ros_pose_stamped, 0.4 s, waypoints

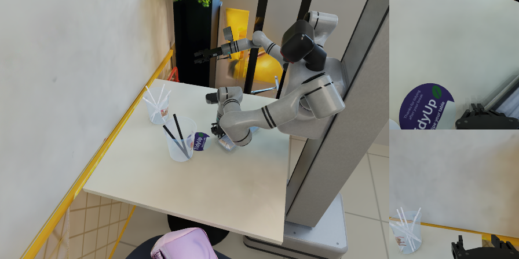R 510 -326 199, 92 26 -30, 27 -96 -1, 64. L 302 23 24, 9 -26 -96, -90 -43 3, 8. Camera 166 910 963, 20 -67 -71, -96 -28 0
right_pose: {position: {x: 0.5105, y: -0.3256, z: 0.1985}, orientation: {x: -0.799, y: -0.107, z: -0.585, w: 0.087}}
right_gripper: {position: 0.0642}
left_pose: {position: {x: 0.3021, y: 0.0231, z: 0.0238}, orientation: {x: 0.838, y: -0.527, z: 0.110, w: 0.088}}
left_gripper: {position: 0.0078}

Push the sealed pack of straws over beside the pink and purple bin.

left_pose: {position: {x: 0.2584, y: 0.0582, z: 0.0226}, orientation: {x: 0.838, y: -0.528, z: 0.105, w: 0.086}}
left_gripper: {position: 0.0070}
